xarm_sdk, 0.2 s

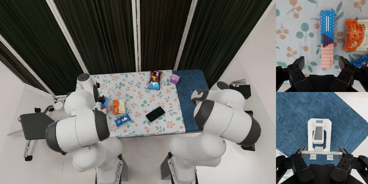R 344 -451 111, 4 0 -100, -76 -65 -3, 67. L 390 340 154, 0 0 -100, 4 -100 0, 74. Camera -175 24 1226, 52 1 -85, -2 -100 -2
right.set_servo_cartesian([344.5, -450.8, 111.2, -178.2, -1.6, -49.9])
right.set_gripper_position(667)
left.set_servo_cartesian([390.4, 340.4, 154.1, -179.9, 0.2, 2.5])
left.set_gripper_position(739)

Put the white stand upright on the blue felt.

right.set_servo_cartesian([347.9, -455.7, 76.3, -179.8, -1.1, -48.9])
right.set_gripper_position(267)
left.set_servo_cartesian([390.4, 340.2, 154.2, -179.8, 0.1, 2.4])
left.set_gripper_position(742)
